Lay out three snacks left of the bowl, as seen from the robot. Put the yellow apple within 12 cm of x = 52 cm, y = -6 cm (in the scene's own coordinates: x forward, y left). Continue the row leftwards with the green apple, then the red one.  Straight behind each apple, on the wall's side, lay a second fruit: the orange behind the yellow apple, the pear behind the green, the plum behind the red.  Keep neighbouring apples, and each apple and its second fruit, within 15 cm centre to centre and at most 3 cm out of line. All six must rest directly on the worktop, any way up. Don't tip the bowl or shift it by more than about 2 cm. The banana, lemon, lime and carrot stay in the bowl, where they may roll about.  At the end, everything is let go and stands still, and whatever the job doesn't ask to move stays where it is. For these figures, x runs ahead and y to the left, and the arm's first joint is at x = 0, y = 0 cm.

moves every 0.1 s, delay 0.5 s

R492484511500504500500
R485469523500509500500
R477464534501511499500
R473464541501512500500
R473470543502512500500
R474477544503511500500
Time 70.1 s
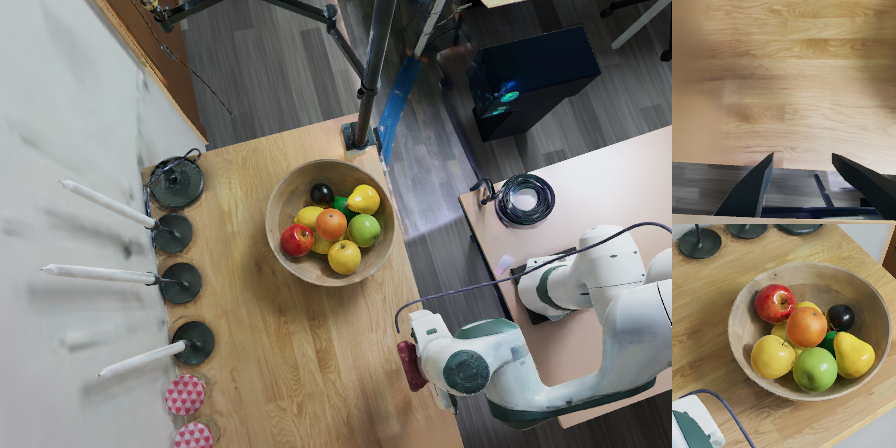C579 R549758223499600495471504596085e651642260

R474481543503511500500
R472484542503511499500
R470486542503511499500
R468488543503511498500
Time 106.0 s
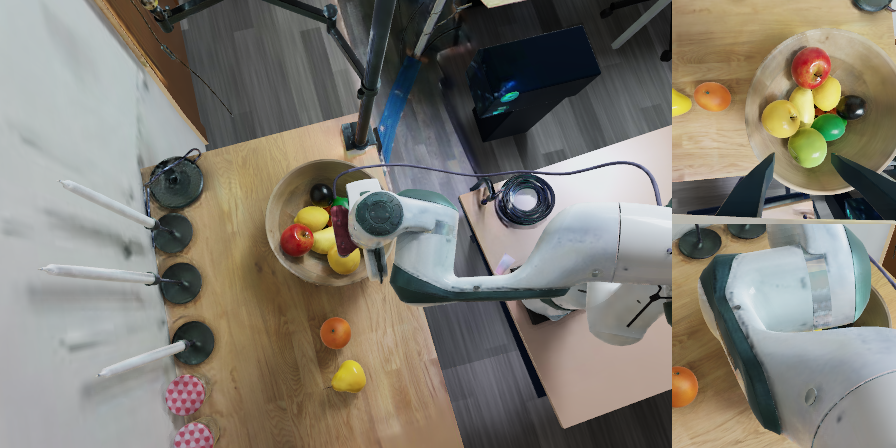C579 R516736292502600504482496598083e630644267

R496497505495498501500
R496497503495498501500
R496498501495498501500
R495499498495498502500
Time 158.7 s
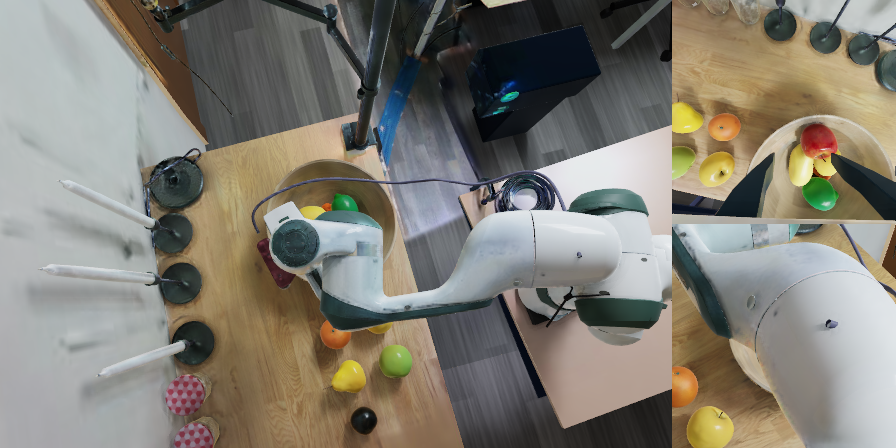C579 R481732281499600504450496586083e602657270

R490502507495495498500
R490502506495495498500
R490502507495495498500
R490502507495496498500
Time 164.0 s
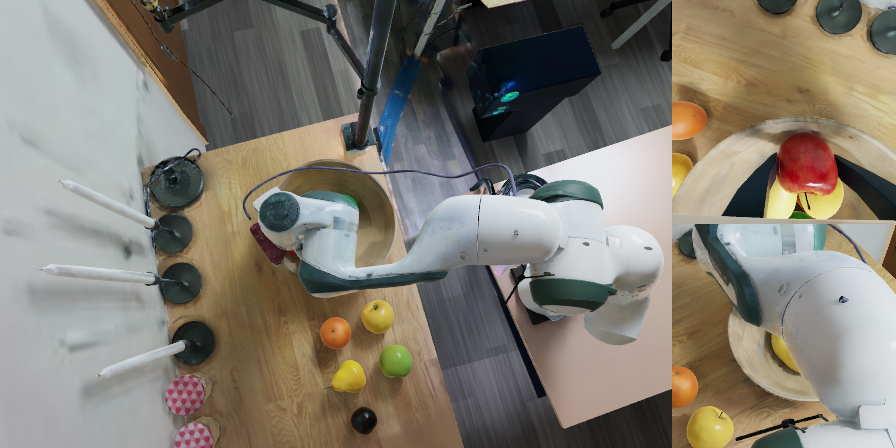C579 R475754290501600499441501581076e592666276

R528437466
R526456471
R522475480
R517492491
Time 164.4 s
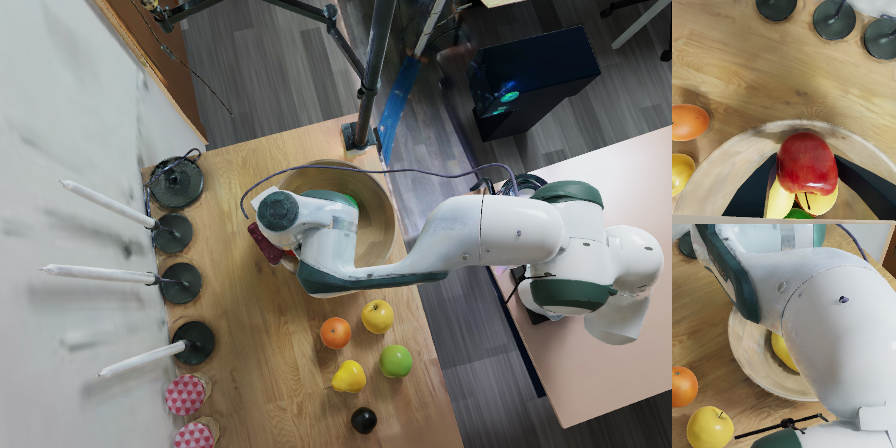C579 R474748289500600499442500581076e594665275

R514500497
R510501499
R506498500
R503495500
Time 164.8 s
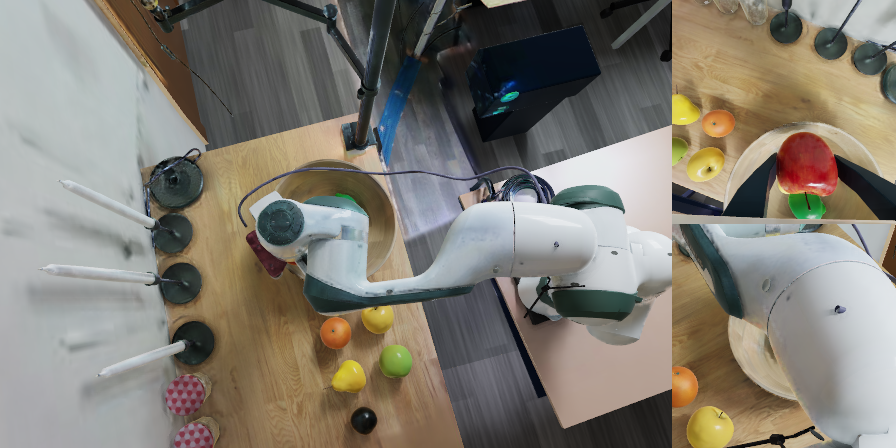C579 R477733282499600500442499581076e598661272

R502494499
R501495497
R500498497
R499500497
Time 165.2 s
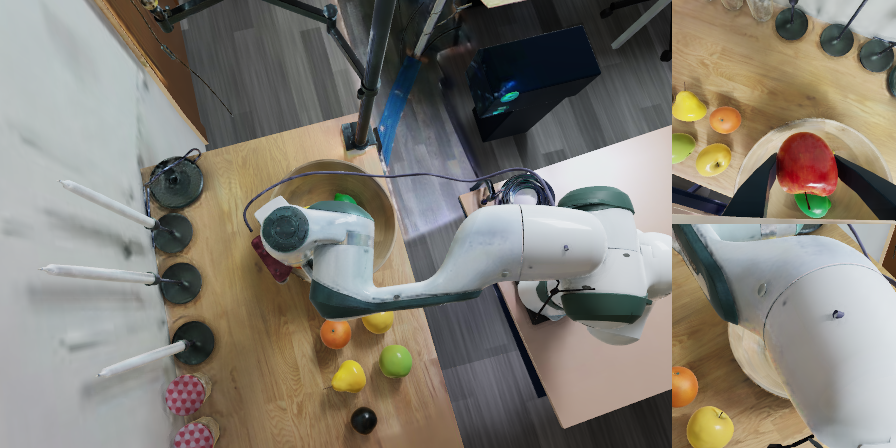C579 R481734281501600501442500581076e600659271

R499502498
R499502499
R498501500
R498501500
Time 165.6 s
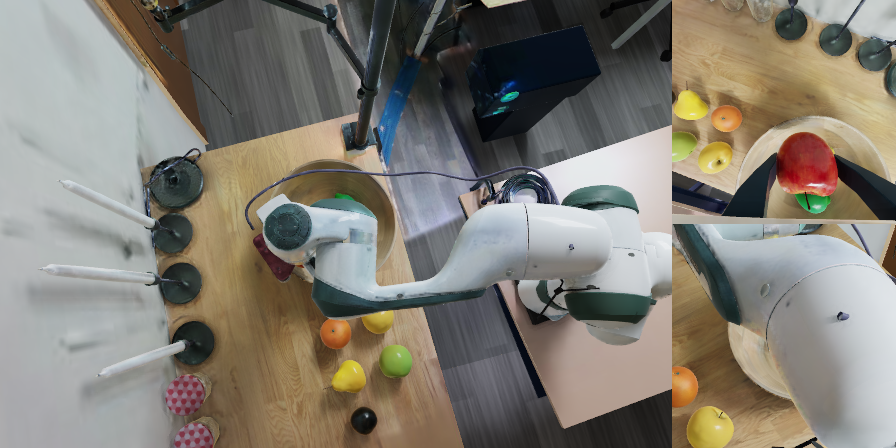C579 R481732281501600501442500581076e601658271

R498500500
R498500500
R498500500
R498500500
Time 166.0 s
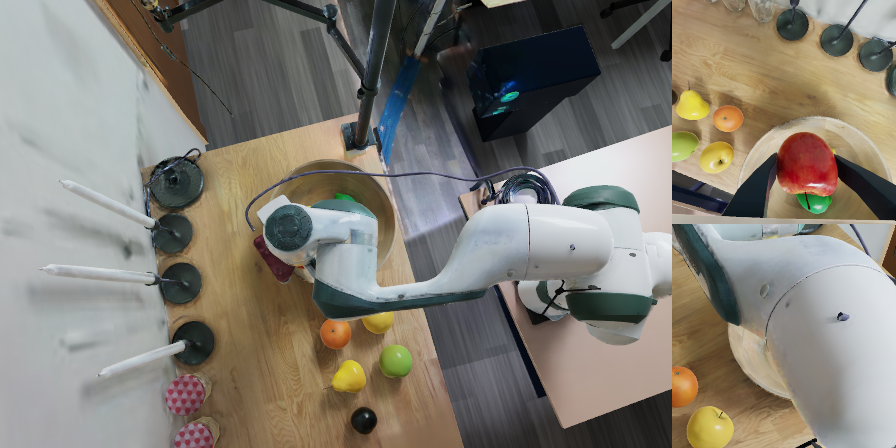C579 R482732280501600500442500581076e601658271

R498500500
R506502488
R515503475
R523504465
R524502469
R528500467
R531500466
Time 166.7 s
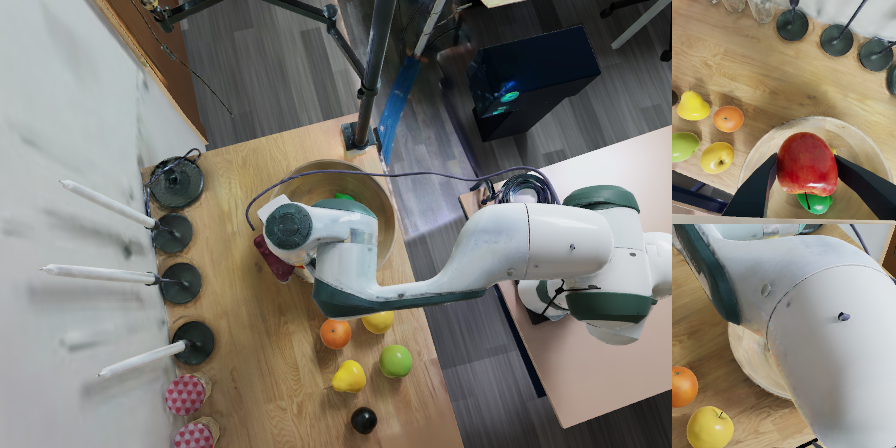C579 R482732280501600500442501581076e601658271

R533501463
R528501471
R529501470
R529502469
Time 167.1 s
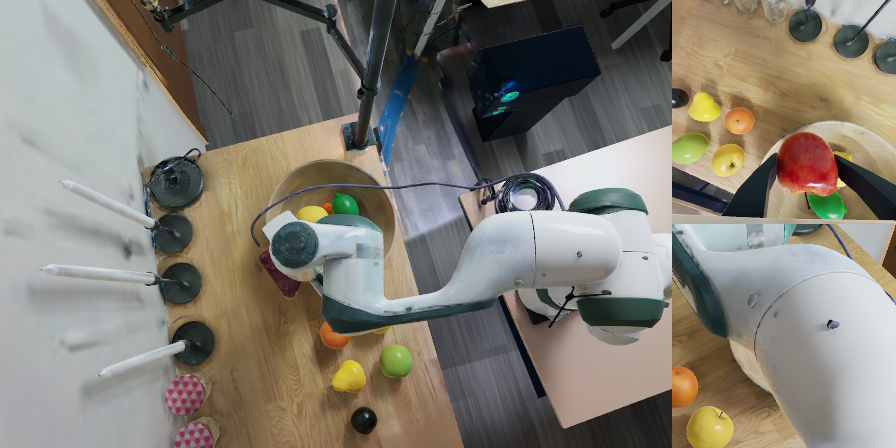C579 R485734272502600498440502580076e604655270

R531502465
R526502471
R527501470
R528501469
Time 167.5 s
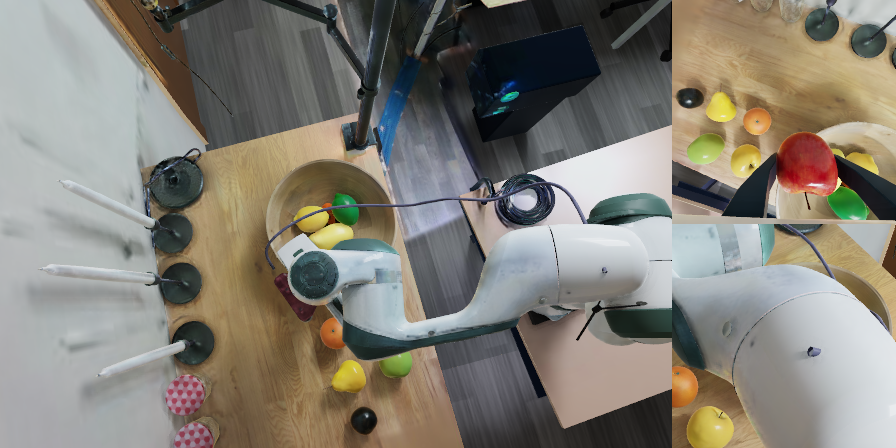C579 R493734261502600499440502580076e611651266

R530502465
R526501472
R527501470
R528500469501502502500
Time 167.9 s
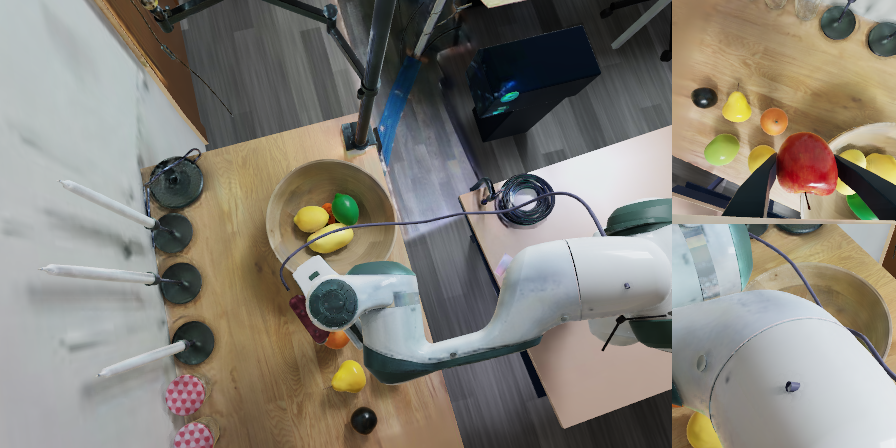C579 R500735250502600499440502580076e617648263

R530501465
R525500472501502502500
R526500471501501503500
R526500470500502503500
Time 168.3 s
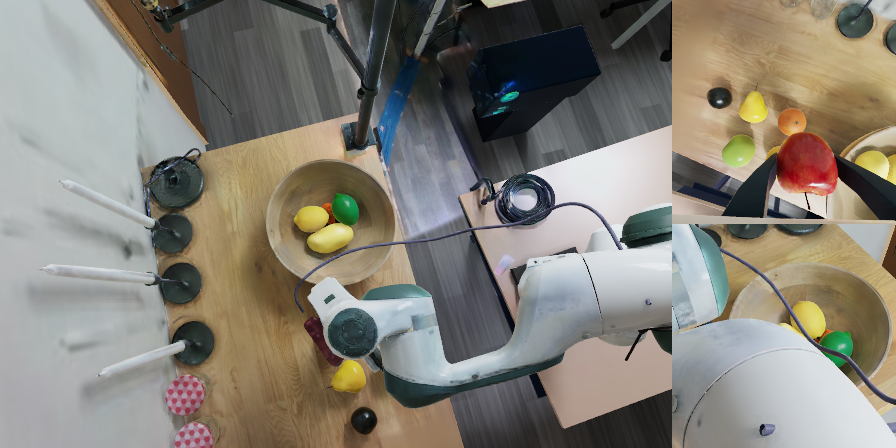C579 R507736240503600499440502580076e622646261

R529501466500502503500
R525500473
R526500471
R526500470
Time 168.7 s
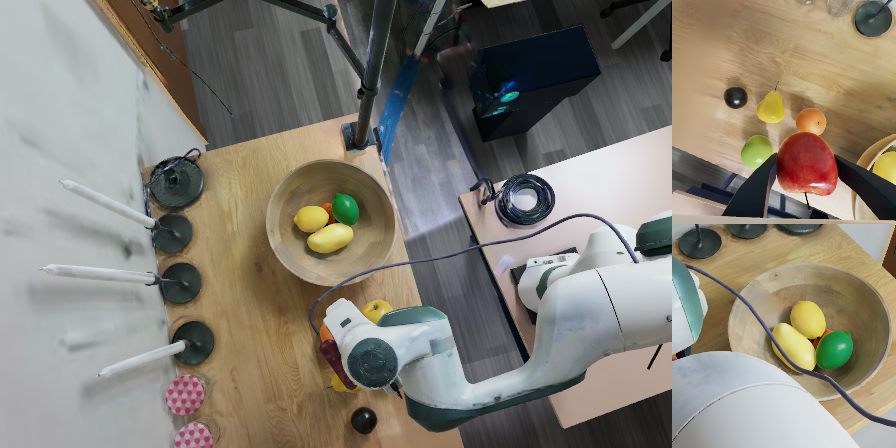C579 R514737231503600499440502580076e626645259

R528500466
R523499473
R524501472
R525503471
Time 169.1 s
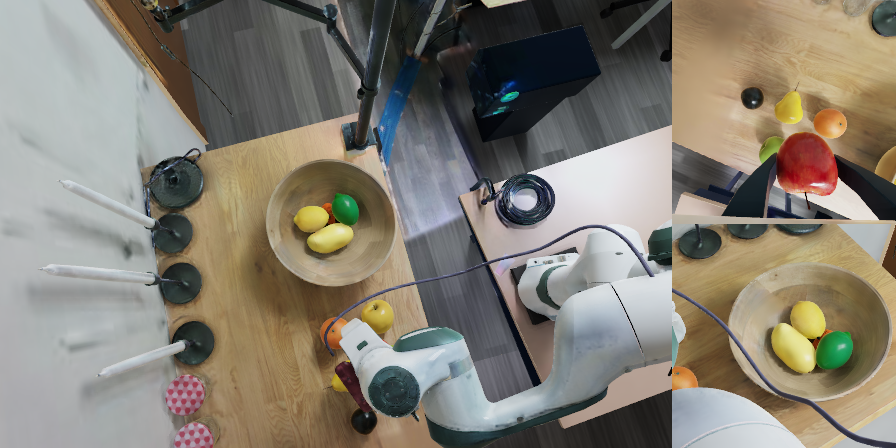C579 R521738221502600499440502580076e631644258

R527505467
R523504473
R522511475
R521518476
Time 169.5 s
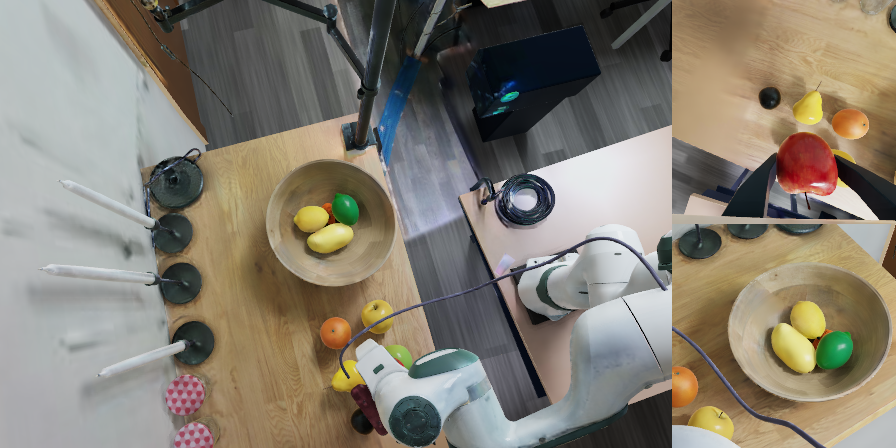C579 R529739211502600499440502580076e635643256

R522525475
R517520480
R513527484
R507531488
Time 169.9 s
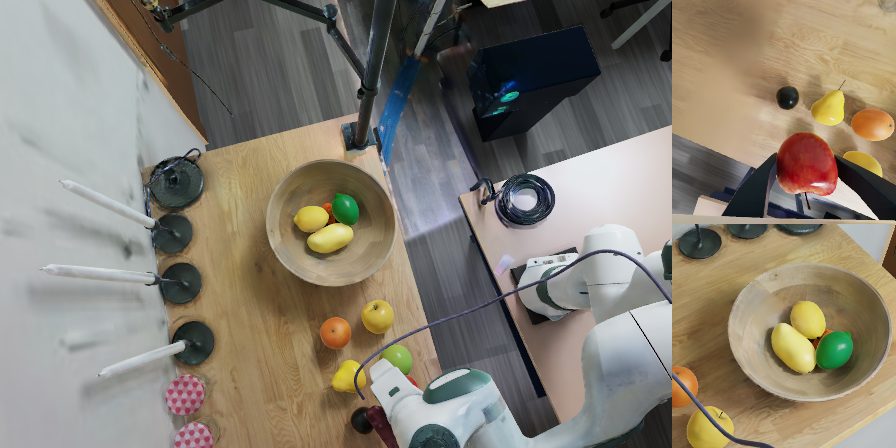C579 R535741202502600499440502580076e636643255

R504535490
R503535491
R500527493
R498522496
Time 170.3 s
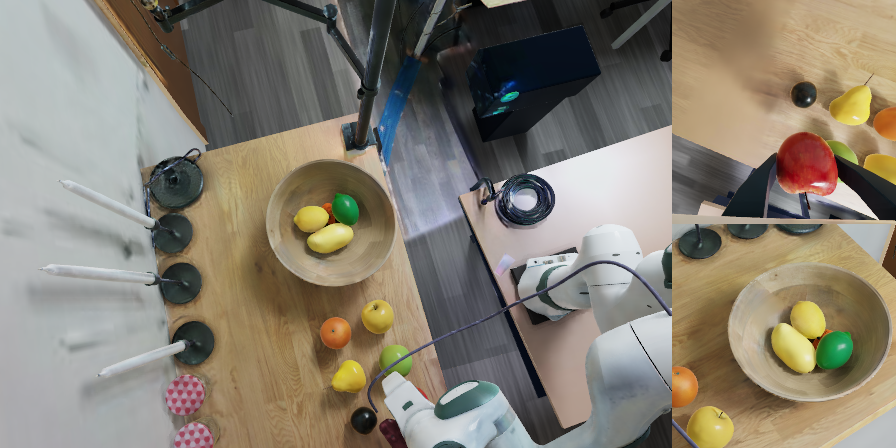C579 R541749195501600499440501580076e637643254

R496517498502500502500
R496515499503499503500
R496514500503499503500
R496513499503500503500
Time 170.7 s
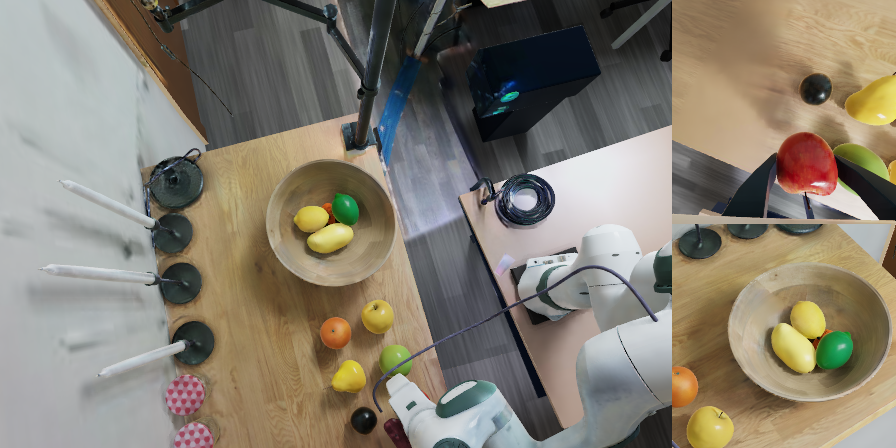C579 R544757192502600498441503581076e634643253

R496512499503500503500
R496512499503500503500
R496511499503499503500
R496510499502499503500
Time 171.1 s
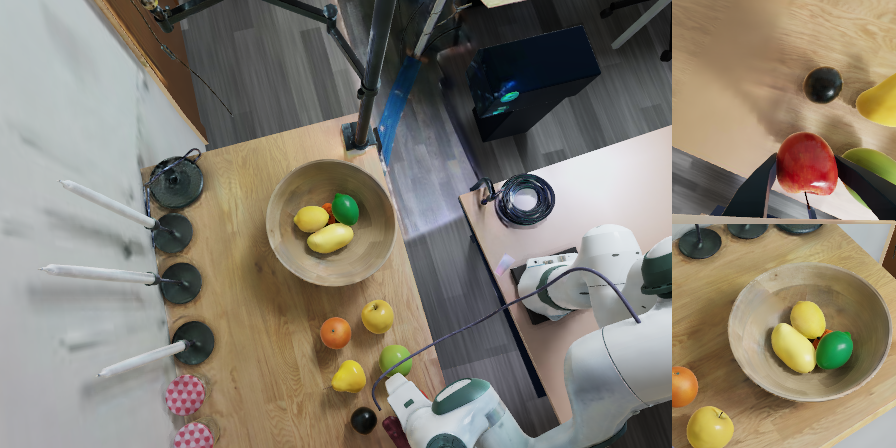C579 R544763192503600497442504581076e631644253

R496508499502499503500
R496506500502499503500
R497504500503499503500
R497503500503499503500
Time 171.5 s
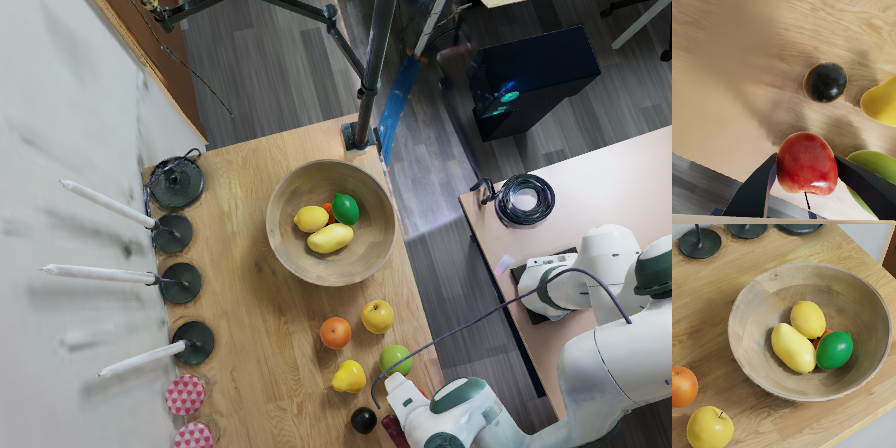C579 R544765192503600498442504581076e629645252

R496503500503499503500
R496503500503499503514
R497503500502500503509
R498502500501500502505
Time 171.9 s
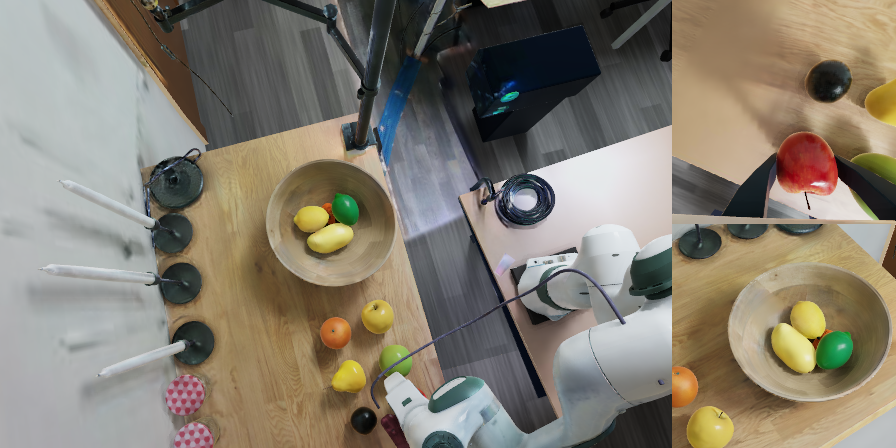C579 R544767191503600497442504581076e628645252

R499502501
R499501502
R499501502
hold
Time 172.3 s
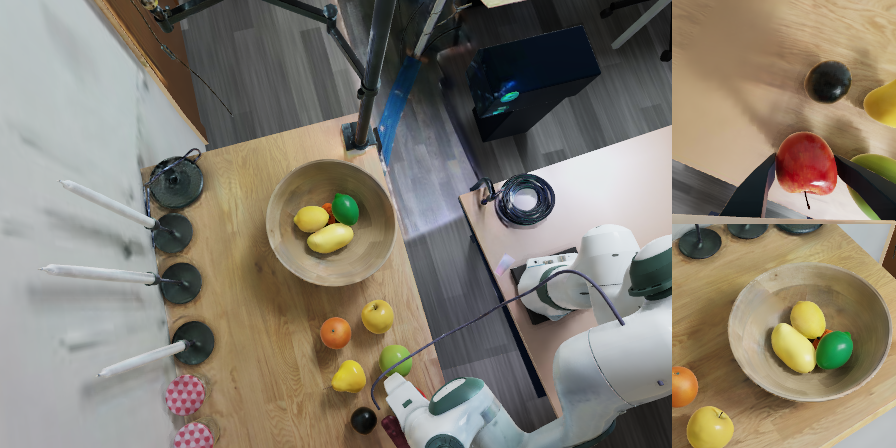C579 R543767191501600499441502581081e628645252

hold
hold
hold
R500476500
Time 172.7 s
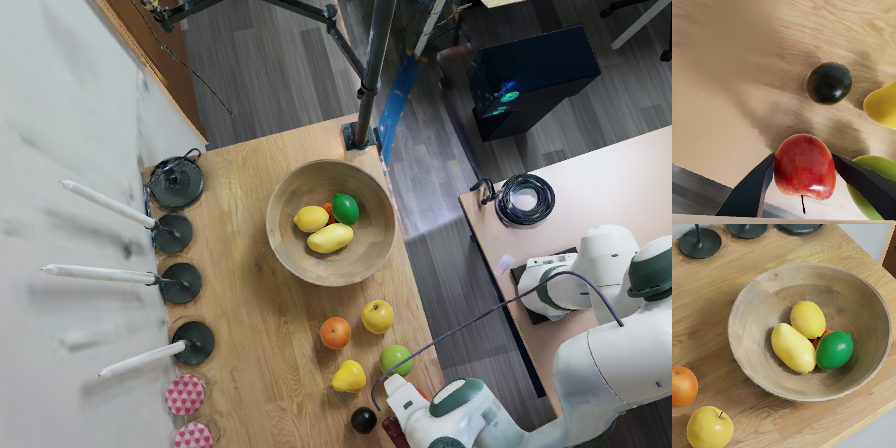C579 R543767191500600500441500581083e628645252

R500453500
R501430500
R503414500
R506408499
R509409498498499498500
R510436497497498497500
R509463496496498497500
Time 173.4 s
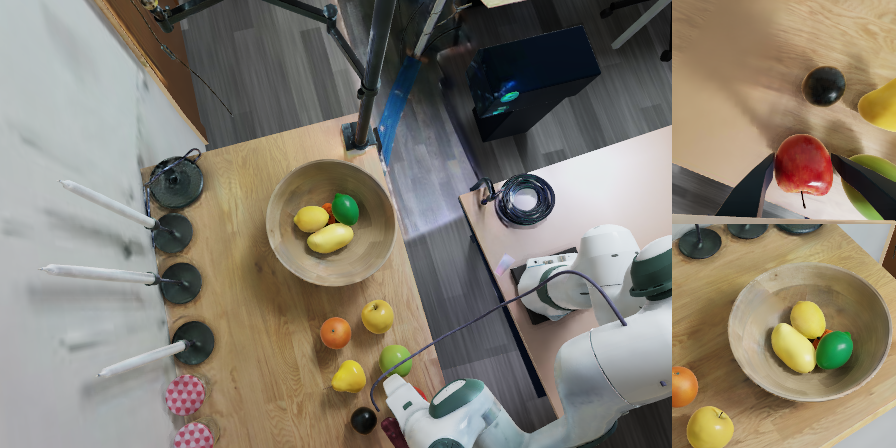C579 R542764192500600501442499581083e630645252

R509485496496497496500
R509497496496497495500
R509498496497498495500
R509498495496498495500
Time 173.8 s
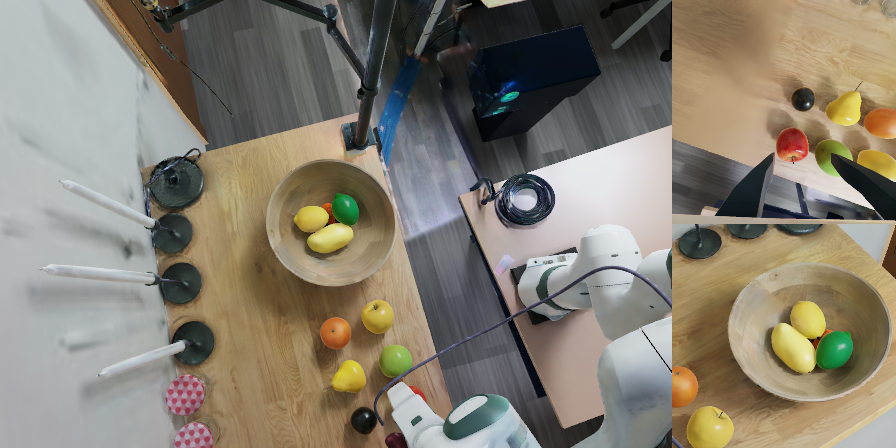C579 R541739193497600503443496582083e639643254

R507497496497498497500
R504497497498499498500
R502496499
R501496500
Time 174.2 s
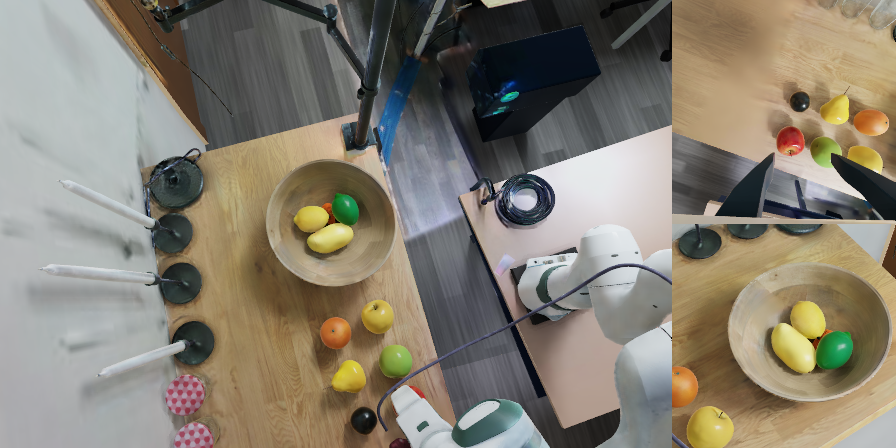C579 R541733193497600502443497582083e643642254

R500496500
R499497500
hold
hold
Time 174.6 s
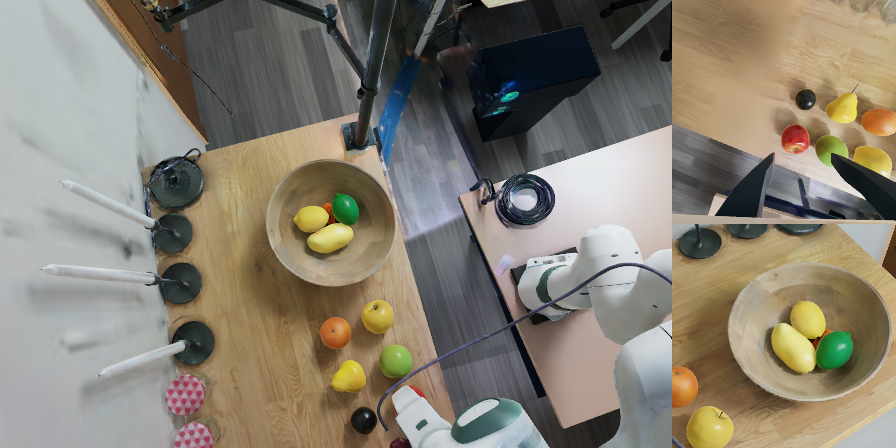C579 R543733192501600500441500581083e642642254

hold
hold
hold
hold
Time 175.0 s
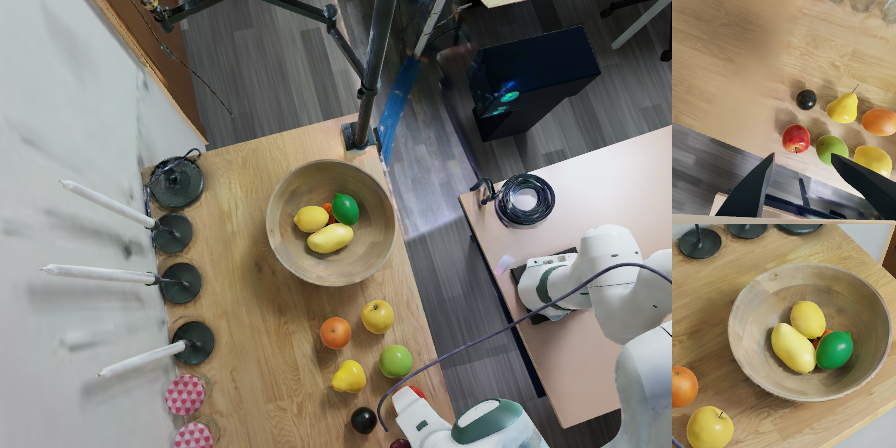C579 R543732191501600500441501581083e642642254

hold
hold
hold
hold
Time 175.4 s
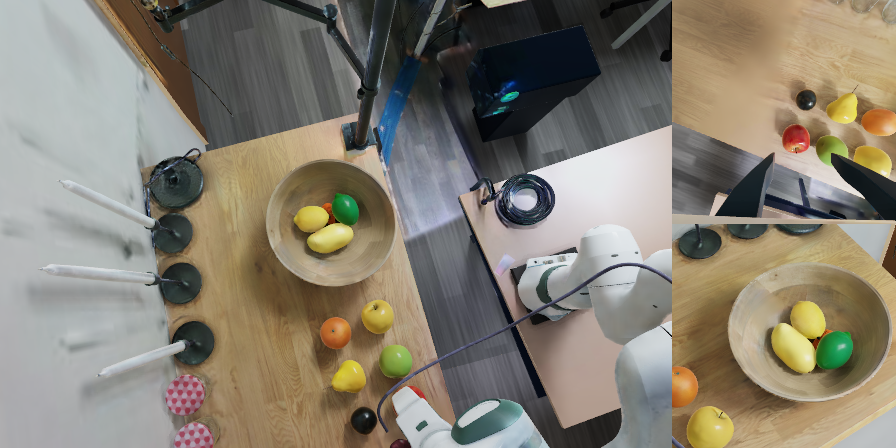C579 R543732191501600500441501581083e642642254

hold
hold
hold
hold
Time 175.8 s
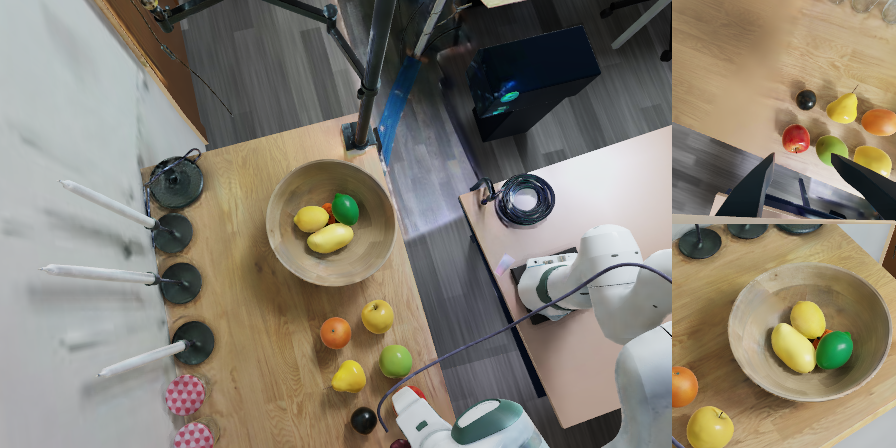C579 R543732191501600500441501581083e642642254

done
